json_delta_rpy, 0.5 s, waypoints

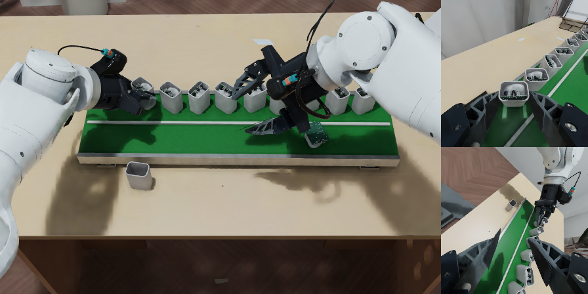R 551 -1 174, 3 72 -70, 77 43 48, 50. L 672 200 80, 56 -46 -69, -64 -77 0, 42. Camera 3 -3 869, 57 4 -82, 4 -100 -2

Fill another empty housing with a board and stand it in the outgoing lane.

{"right": {"position": {"x": 1.2, "y": -5.4, "z": 0.3}, "rotation": {"roll": -2.5, "pitch": -3.5, "yaw": 2.4}, "grip": 0.63}, "left": {"position": {"x": -2.2, "y": 2.2, "z": -11.8}, "rotation": {"roll": 0.3, "pitch": 0.2, "yaw": 0.9}, "grip": 0.00}}
